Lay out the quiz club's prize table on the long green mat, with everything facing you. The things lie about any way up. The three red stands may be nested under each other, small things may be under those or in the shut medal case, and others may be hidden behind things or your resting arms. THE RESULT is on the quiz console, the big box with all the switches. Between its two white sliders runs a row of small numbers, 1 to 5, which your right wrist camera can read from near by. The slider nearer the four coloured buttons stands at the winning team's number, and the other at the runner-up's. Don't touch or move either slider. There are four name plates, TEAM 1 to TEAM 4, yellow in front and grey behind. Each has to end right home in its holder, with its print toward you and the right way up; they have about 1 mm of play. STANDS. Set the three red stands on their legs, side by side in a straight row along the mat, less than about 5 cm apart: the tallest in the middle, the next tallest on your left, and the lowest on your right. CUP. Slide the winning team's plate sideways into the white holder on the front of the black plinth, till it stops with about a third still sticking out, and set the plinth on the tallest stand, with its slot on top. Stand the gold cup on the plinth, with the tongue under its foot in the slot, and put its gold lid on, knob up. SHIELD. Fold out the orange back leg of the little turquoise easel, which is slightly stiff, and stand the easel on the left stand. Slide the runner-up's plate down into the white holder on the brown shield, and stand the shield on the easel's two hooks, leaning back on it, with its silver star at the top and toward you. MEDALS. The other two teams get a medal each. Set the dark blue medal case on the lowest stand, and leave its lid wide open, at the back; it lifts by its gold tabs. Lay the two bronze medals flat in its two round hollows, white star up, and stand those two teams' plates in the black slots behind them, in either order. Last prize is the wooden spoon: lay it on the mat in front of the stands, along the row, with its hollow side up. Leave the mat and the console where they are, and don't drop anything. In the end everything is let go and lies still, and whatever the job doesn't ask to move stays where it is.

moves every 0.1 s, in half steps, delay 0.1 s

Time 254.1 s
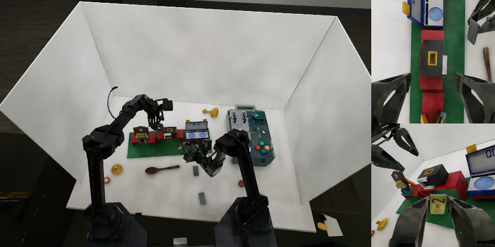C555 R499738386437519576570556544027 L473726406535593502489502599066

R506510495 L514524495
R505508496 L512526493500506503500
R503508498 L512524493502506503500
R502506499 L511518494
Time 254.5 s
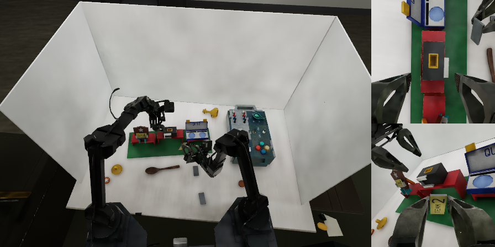C555 R500739386438520576570556544027 L474729406535594503490501599066

R502506499 L510514493
R502504499 L507510492
L507512492
L506512491
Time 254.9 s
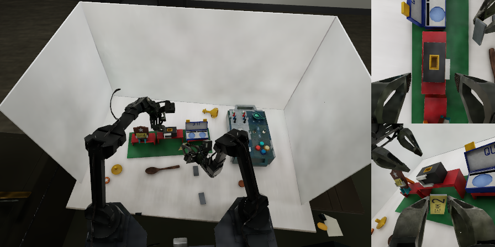C555 R500739386438520576571556544027 L475729406535594504490500600066

L506512491
L505508494
L502504496
hold
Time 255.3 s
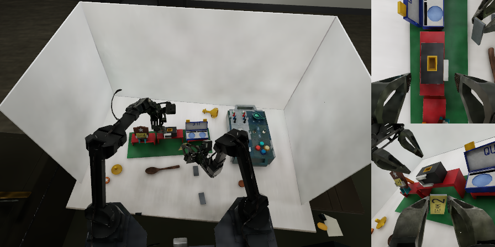C555 R500739386438520576571556543027 L475731406534594503492500600066

hold
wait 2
L507516500
L512530499498498501500
L514532499
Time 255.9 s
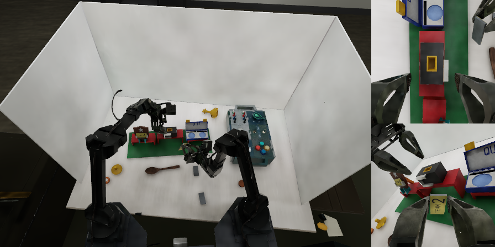C555 R500739386438520576571556543027 L476732405534594503492500600066

L512528499
L509526498
L508520501
L508516501
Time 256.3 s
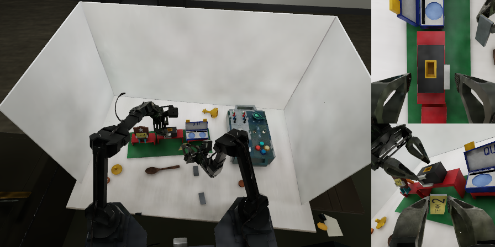C555 R500739386438520576571556543027 L478737405533594502492500600066

L506510501
L506510501
L507512500
L507516500
